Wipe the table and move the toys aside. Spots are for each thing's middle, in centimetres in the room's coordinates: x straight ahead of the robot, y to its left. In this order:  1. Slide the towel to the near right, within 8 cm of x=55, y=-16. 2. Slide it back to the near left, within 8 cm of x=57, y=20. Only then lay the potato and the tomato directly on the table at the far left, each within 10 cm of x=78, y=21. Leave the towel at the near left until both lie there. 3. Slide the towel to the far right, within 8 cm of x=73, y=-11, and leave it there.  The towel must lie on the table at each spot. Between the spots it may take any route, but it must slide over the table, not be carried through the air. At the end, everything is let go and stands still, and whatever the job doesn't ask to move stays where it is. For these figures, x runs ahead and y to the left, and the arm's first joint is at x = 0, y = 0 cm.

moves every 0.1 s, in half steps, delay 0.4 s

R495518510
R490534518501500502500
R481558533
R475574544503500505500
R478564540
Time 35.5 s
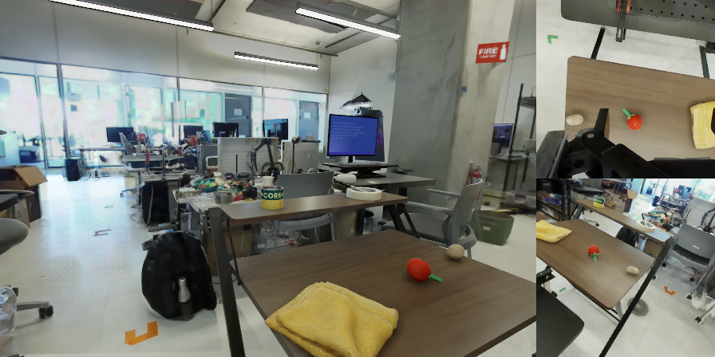C509 R620482345504600504418505443089e658388234

R475566544
R471566548501500506500
R468568551501500506500
R464572555501500506500
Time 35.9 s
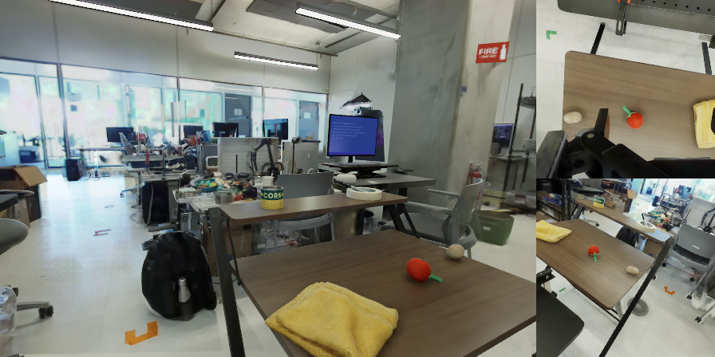C509 R618490349503600505418506443089e656387239

R462574561
R464570563501500506500
R462572568501500506500
R461572569501500506500
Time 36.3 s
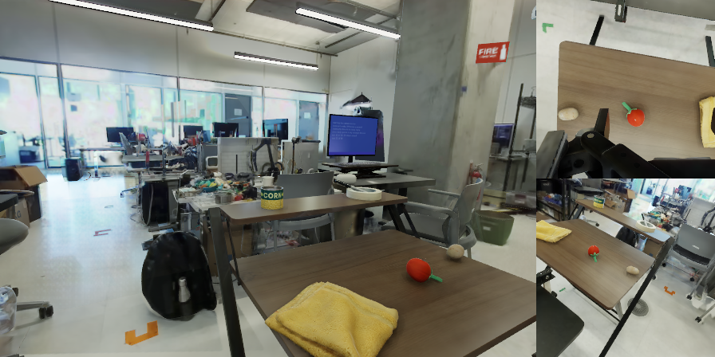C509 R614500355502600507419505442089e652386249

R462570568
R463572570501498506500
R463574570501498506500
R465574569501498506500
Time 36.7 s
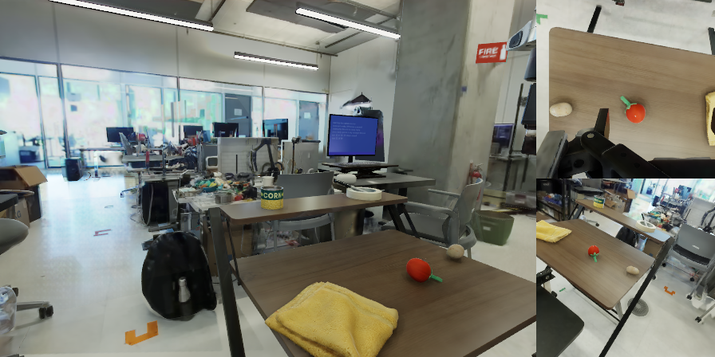C509 R610511362500600508418505442089e647387261

R465576569
R463578570502498503500
R464576567503498505500
R464578567503498505500
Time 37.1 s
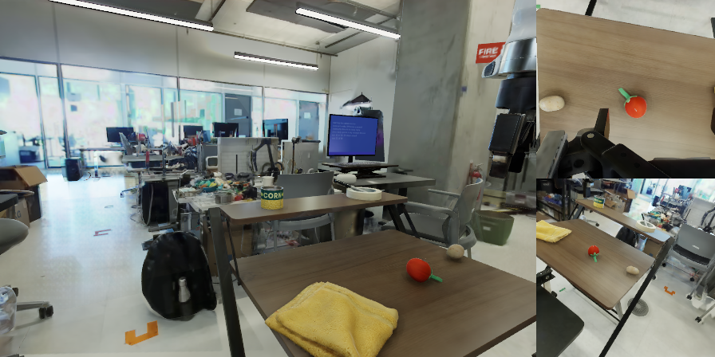C509 R605522370498600509418503442089e641390273

R463580565501498506500
R465578564501498506500
R465582564501498506500
R466584563503498505500
